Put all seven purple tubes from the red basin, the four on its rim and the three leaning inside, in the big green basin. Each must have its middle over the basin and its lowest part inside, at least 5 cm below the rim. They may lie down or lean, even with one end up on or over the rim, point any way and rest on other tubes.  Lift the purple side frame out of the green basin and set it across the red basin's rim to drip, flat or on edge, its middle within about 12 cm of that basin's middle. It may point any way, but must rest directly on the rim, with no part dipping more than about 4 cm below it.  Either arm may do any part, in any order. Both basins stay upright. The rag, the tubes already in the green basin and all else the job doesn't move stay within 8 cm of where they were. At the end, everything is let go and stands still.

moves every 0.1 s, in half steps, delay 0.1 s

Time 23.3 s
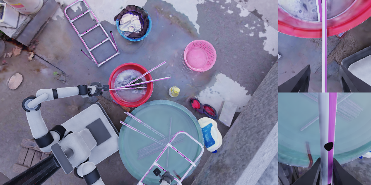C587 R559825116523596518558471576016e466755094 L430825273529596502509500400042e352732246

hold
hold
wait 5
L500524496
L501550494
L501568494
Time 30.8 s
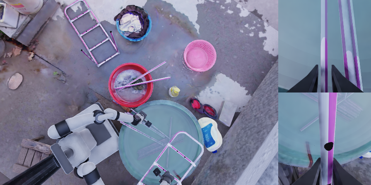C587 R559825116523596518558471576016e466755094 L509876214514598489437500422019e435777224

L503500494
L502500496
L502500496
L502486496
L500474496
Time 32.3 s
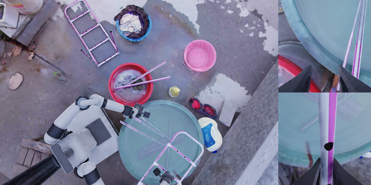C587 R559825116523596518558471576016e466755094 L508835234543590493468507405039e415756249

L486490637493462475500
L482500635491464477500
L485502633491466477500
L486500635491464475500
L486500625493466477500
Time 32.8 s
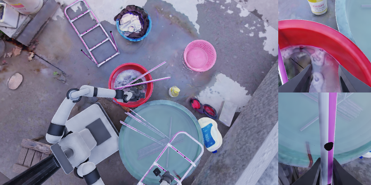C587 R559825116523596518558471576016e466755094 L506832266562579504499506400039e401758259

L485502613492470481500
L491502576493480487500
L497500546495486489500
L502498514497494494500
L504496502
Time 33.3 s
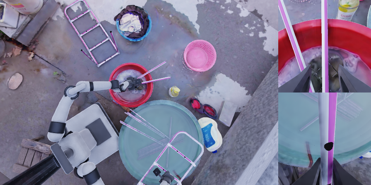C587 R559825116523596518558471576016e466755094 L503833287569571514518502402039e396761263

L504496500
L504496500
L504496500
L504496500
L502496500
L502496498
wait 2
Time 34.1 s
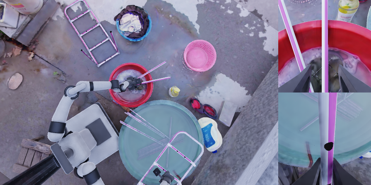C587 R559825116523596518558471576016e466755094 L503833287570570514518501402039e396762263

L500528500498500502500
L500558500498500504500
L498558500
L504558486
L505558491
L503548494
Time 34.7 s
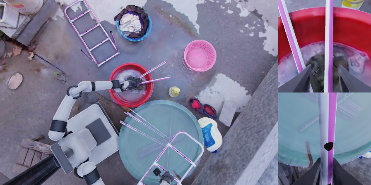C587 R559825116523596518558471576016e466755094 L503843289569571514520500402039e398767263

L499540492
L503518492500502500461
L505506494500502500461
L504502496502502500475
L502502496502502500489
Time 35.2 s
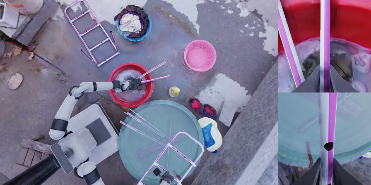C587 R559825116523596518558471576016e466755094 L502849289569571514520500402012e399770263

L502502496502502500489
L502502496500502500489
L504484496499502506490
L504468496499504510490
L504446496498504518490
L510424497496504518490
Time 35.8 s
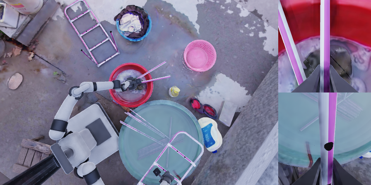C587 R559825116523596518558471576016e466755094 L501847289564576513519500402012e400768262

L519420496498504514490
L517434492499504510490
L509470489497502506490
L505490493
L501500494
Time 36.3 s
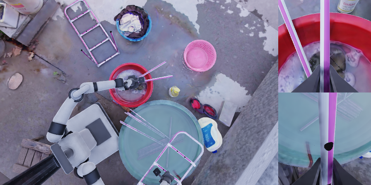C587 R559825116523596518558471576016e466755094 L504833289557581511518501402012e404760259

L501500494
L501500494
L500500496
L500500496
L501500494
L501500494
L501500494
L501500494
L501500494
L500502496
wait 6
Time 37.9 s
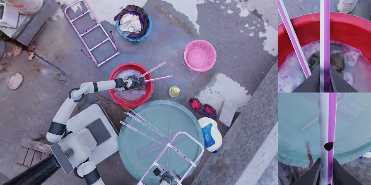C587 R559825116523596518558471576016e466755094 L504833288557582510518500402012e404760259

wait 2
L498500482502502502490
L498500466502506504490
L495500423501512508490
L493496401503514508490
L494496375503518510490
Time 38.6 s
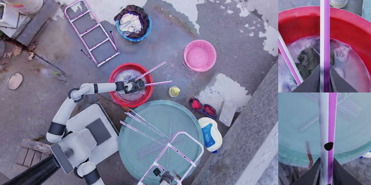C587 R559825116523596518558471576016e466755094 L503834278554584507512501401012e404759258

L492494374505516513490
L493496370505518513490
L495496365503520512490
L495498367503520512490e535466460
L493496368505518513490e540460448
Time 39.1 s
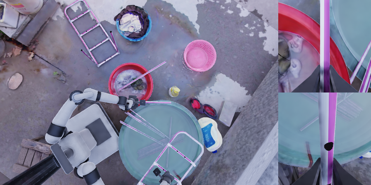C587 R559825116523596518558471576016e466755094 L500835245544590501497502400012e408756254

L501488367505520509490
L506486364503520506490
L497502367505520511490e550456415
L497506371505520511490e550466411
L504520380505522511490
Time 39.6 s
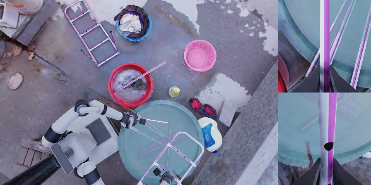C587 R559825116523596518558471576016e466755094 L497837213532595497480503402012e419748239

L499544385503522512490
L492576396502522516490
L489592402502524518490e554546418
L490600410504524517490e549552409
L495594407502524514490
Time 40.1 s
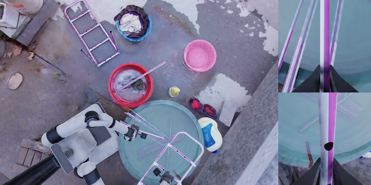C587 R559825116523596518558471576016e466755094 L497852189519598495463502407012e431755221

L495592419499520510490
L490594447501514508490
L493582471501508506490
L498570486
L497556490
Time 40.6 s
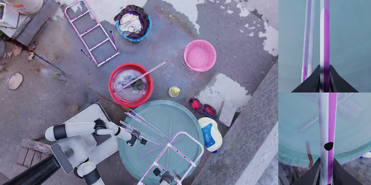C587 R559825116523596518558471576016e466755094 L496873176511599494452501412012e438770207

L497548490
L501530494
L502518498
L500510498500502498514
L500508498500502498514
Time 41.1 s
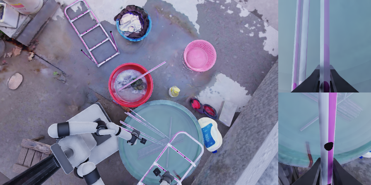C587 R559825116523596518558471576016e466755094 L496881175510599494452500412012e438778205

L500506502500500500512
hold
hold
hold
hold
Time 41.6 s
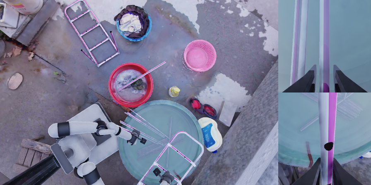C587 R559825116523596518558471576016e466755094 L496881175510599494452500412024e438778205

L502490502
L502476502
L501446512498498496500e498456534
L501424530499492494500e493434547
L506410573501482488505
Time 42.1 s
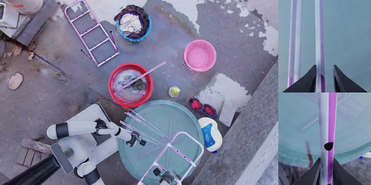C587 R559825116523596518558471576016e466755094 L494875173511599491450498413024e437773209

L511406600502476482505
L511408618501470478508
L508412624499466476505
L506414625499466476507e437414561
L506414623497466475505e434416549
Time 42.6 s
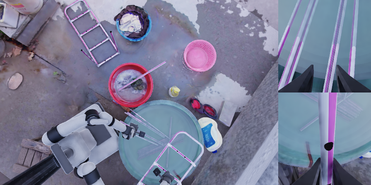C587 R559825116523596518558471576016e466755094 L495854194528596493469502405033e429754226

L504414621499468474508
L502416621497466475505
L500432627497466477505
L501446631497468477500
L494472636497470477500
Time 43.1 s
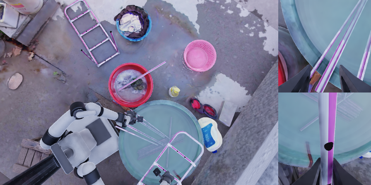C587 R559825116523596518558471576016e466755094 L497836222548588501496503400042e413740238

L494488638497470477500
L496498638496472479500
L496506638494472479500
L496506642496472479500
L492508642496472481500
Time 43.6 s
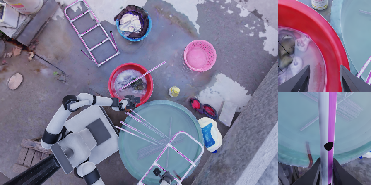C587 R559825116523596518558471576016e466755094 L498833254563577510519498402043e403742248

L492508640496472479500e469544545
L492508642496470479500e471550545
L489510630496472481500
L489510615496476485500
L495506576497486490500
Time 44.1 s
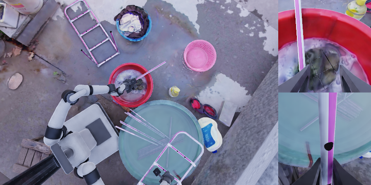C587 R559825116523596518558471576016e466755094 L497835287570567523540490409043e398751256

L498500548499490492500
L497500522498494496500
L499498508e491510509
L499496506e491506507
L493502505
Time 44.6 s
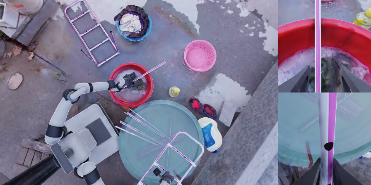C587 R559825116523596518558471576016e466755094 L498834295573563526544486411043e398755258

L489508505
L491504505
L491504505
L494502503
hold
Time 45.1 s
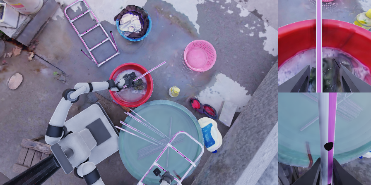C587 R559825116523596518558471576016e466755094 L497835296573563527544486411043e397755258

hold
hold
L498530500
L498560502
L498562502
L505558494
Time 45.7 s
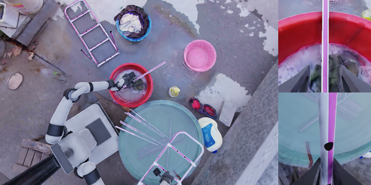C587 R559825116523596518558471576016e466755094 L495842297571564528546487412043e398758259

L511556493
L510542497
L507534491
L511510493500502496460
L512496497502502496460
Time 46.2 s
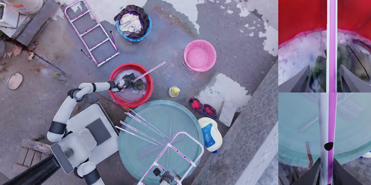C587 R559825116523596518558471576016e466755094 L494854297571565528547487412036e401766260

L510492499502502496471
L510494499500502496488
L510492499500502496488
L508494499500502498489
L508474501498502504490
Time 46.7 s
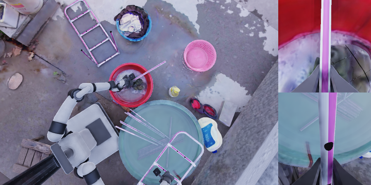C587 R559825116523596518558471576016e466755094 L495854297571565527546487412012e401765259

L510452501495502511490
L512420501492502521490
L515396508489500525490
L521398506492500519490e514456483
L522418501494502513490e516474486
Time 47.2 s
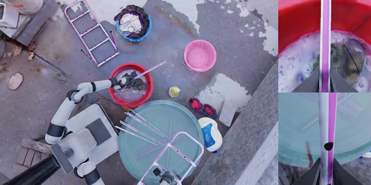C587 R559825116523596518558471576016e466755094 L495841297559578522548488413012e402758257

L508464497497502508490
L502490502
L506494501
L506496501
L506494503
L506494503
L506494503
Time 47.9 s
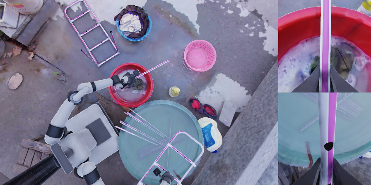C587 R559825116523596518558471576016e466755094 L496834297555581519548488413012e404755256

L504496500
L504496500
L504496500
L504496498
L504496500
L504496498
L506496481502506502490
L506498462502510504490
L509498419503522508490
L513494387505530511490
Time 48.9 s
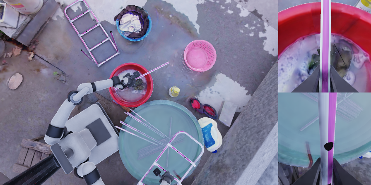C587 R559825116523596518558471576016e466755094 L496835292554583517544489411012e404754255

L515492367505534513490
L515492367507536513490
L514494365506536515490
L514496363506536515490
L514496361507536513490
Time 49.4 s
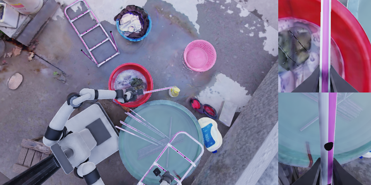C587 R559825116523596518558471576016e466755094 L498835261546589505518496402012e406748250

L512498360507538513490
L510500362506538515490
L512502364506536515490
L513522369506538515490e556498436
L513538373504540515490e561508428
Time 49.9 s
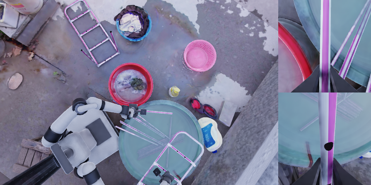C587 R559825116523596518558471576016e466755094 L499837228534594497488501401012e416747241

L509562386506542517490
L508578392506542517490
L504596396504540519490
L500600397502540518490
L501594420501530512490
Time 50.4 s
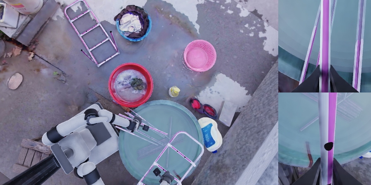C587 R559825116523596518558471576016e466755094 L502854204518598494456503410012e430756225

L499590437499522510490
L498580462499512506490
L499570478500506502490
L500556484
L501546488
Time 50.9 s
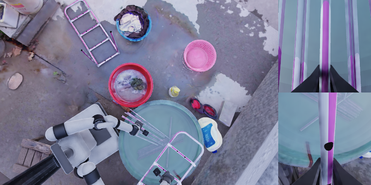C587 R559825116523596518558471576016e466755094 L501874195511599493444501417012e436771216

L503530488
L501518488
L503506488498502500514
L505502493498502500514
L505500494498502500512
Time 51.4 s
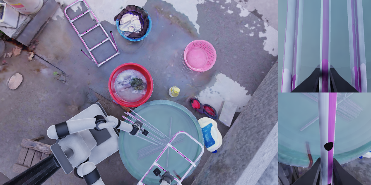C587 R559825116523596518558471576016e466755094 L501880194511599493444500417018e437776214

L503500494
L503500494
L503500494
L501500494
L502500496
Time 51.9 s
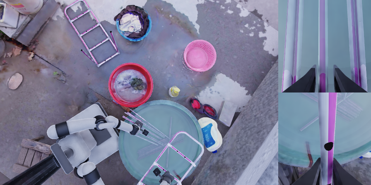C587 R559825116523596518558471576016e466755094 L501880194511599492444500417024e437776214

L502498496
L502498496
L502498496
L501498494
L502498496
L502500496
L502500496
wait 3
L500486498
L498474500
R497500512 L491444507500498498500
R494500521 L486420518
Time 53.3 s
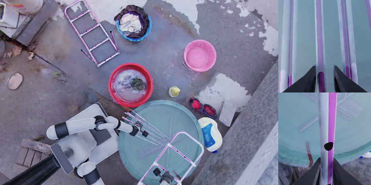C587 R559825116524596518558471576016e465755094 L500877192510599491442499419024e436772215

R487500547 L469402543502494498509
R483500562500496500490 L453398557502492498509
R476500590498494500490 L438400569502490496513e439406579
R471500609498494502490 L433402573501490494509e425408576
R465498629500492502490 L427406572498490496512
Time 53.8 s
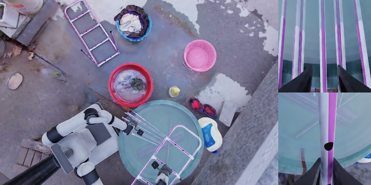C587 R555826131523596517557472577016e465754094 L488855200512599491444499417038e427752228

R464500635500492500490 L427404574500488496508
R465504633500492502490 L427414578500490496511
R465506631500492502490 L424422580498490496507
R463506631500492502490 L425440592498492496500
R460504636500490502490 L426452604500492496500
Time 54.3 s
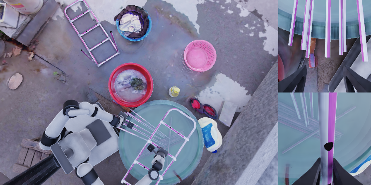C587 R547826162521596518554473580016e468755099 L469836217514599490449499414053e404734240

R462502635498490502490 L423464608500492496500
R463506631498490502490 L423468606500494496500
R461506632500490500490 L426470604498494496500e383492519
R459504632500490500490 L428468604499494494500e384498513
R452504633498490502490 L422472604498492496500
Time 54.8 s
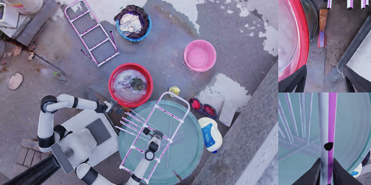C587 R539827193519596519549474583016e476761111 L450829243516598491452500412053e378728245

R448504633498490502490 L422472604498492496500
R441504626500492500490 L433470595498494496500
R436506617500492500490 L437470593501494494500
R430504617500490500490 L449476577500494496500e430520498
R426506618498490500490 L459482562500496496500e441524503
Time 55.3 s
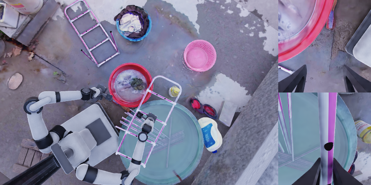C587 R526827224517596520543474587016e482767129 L432823266517598491456500410053e356728244

R426506618498490500490 L472490537
R424504618500490500490 L473500521
R424504614500492500490 L491498509
R426504614500492500490 L497496506
R424504618500490500490
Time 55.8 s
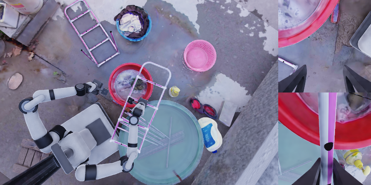C587 R509829251516597521537475589016e481772152 L427821273518598491457500410053e349731244

R420504620500490500490
R420506616500490500490 Le491508507
R423506612500492500490 Le491510507
R437518591500492500490 L498502498
R443532572500492502490 L494506495
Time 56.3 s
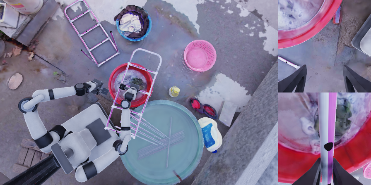C587 R494831278516596521532475591016e471775176 L427820274520598492457501410053e348732244

R459542546 L496502498
R474544531
R484540520
R486534517
R486522513
